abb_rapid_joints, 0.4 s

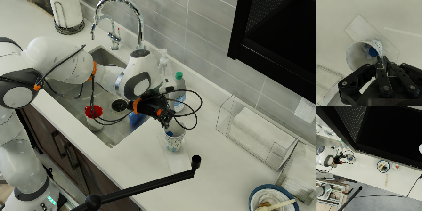R joints -20 1 -1 -134 -26 141 -9, 487 -238 124, 3 -31 -95, -12 94 -31, 7. Camera -153 -737 1203, 49 42 -76, 64 -77 0
MoveAbsJ [-20.2,0.7,-1.2,-134.0,-25.6,141.1,-8.8], vmax, fine, tool0;
g_MoveTo 6.7;

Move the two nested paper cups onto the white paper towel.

MoveAbsJ [-20.2,1.6,-1.4,-133.8,-28.2,141.7,-5.8], vmax, fine, tool0;
g_MoveTo 7.1;
